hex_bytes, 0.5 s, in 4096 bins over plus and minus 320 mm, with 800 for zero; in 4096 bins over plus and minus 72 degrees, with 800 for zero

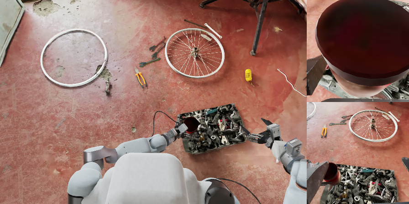R 460 907 229, -27 58 77, 93 -3 36, 101. L 251 1303 303, 73 50 47, 56 -5 -82, 99. Camera 1440, 1 94 34, 100 -1 0

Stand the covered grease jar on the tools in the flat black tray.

80080080080080080000087A9669217017BB8E96B3
